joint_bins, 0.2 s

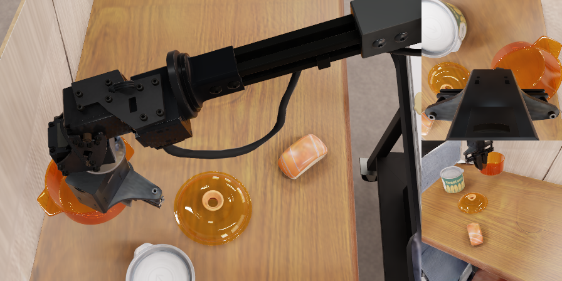R joints 16 35 -22 -1 74 -55, 418 120 75, 0 -1 -100, 95 -32 1, 4. Camera 299 299 566, 7 -45 -89, -99 -12 -1

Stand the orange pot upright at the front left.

128 128 127 128 128 128 2
